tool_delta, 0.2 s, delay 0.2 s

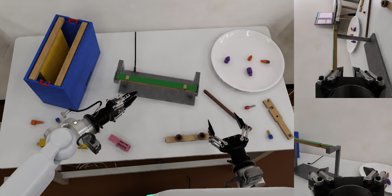R 249 889 323, -23 19 96, 96 -9 25, 90. L -44 896 405, 73 24 65, -10 97 -24, 26. Camera 1081, 0 91 40, 100 0 0

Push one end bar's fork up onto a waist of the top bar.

L483526466473486486499
